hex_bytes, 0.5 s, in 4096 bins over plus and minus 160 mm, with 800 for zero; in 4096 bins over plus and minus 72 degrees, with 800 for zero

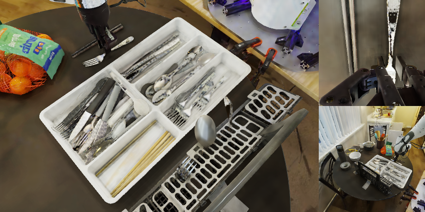R -162 506 459, -2 100 0, 66 1 -75, 23. Camera 536, 0 89 46, 100 0 0

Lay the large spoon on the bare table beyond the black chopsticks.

95EC415D47817FA803DDF
